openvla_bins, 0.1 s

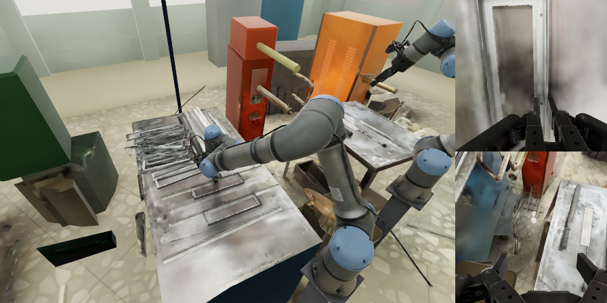R 731 -336 1123, -31 42 85, 79 -38 47, 87. L -65 146 1182, 0 76 65, -40 -59 70, 13. Camera 894, 0 -76 -65

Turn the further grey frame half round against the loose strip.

128 128 128 128 128 128 254 128 122 123 128 128 128 0
